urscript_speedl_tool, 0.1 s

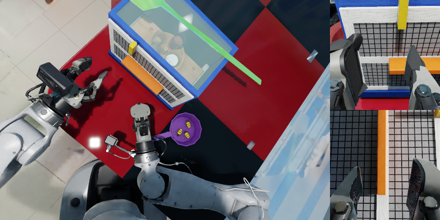R 65 669 81, -18 0 98, 0 -100 0, 44. L -54 553 166, 65 -1 76, 76 0 -65, 37. Camera 846, 22 97 11, 97 -22 0

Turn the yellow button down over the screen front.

speedl(in_tool([-0.006, 0.003, 0.010, 0.00, 0.00, 0.00]), a=5) # right
rq_move(162) # right
speedl(in_tool([-0.014, -0.005, -0.003, 0.00, 0.00, 0.00]), a=5) # left
rq_move(175) # left
